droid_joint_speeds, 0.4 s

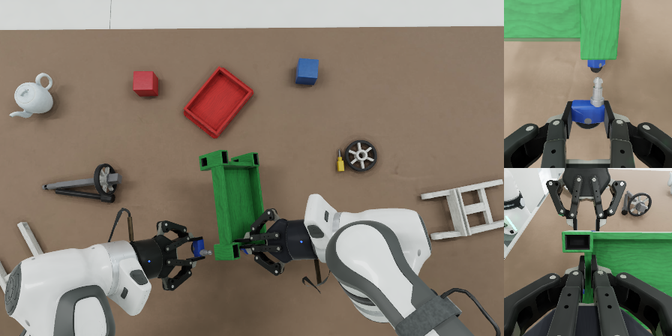R joints 20 -3 12 -138 88 128 -129, 381 24 149, -9 88 -47, 99 11 0, 9. L joints -45 -22 12 -156 -58 147 102, 368 123 109, 7 -64 -77, -99 -12 1, 38. Camera 454 0 873, 12 0 -99, -1 -100 0

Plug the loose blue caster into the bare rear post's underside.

[0.00, 0.00, 0.00, 0.00, 0.00, 0.00, 0.00, 1.00, 0.00, 0.00, 0.00, 0.00, 0.00, 0.00, 0.00, 1.00]
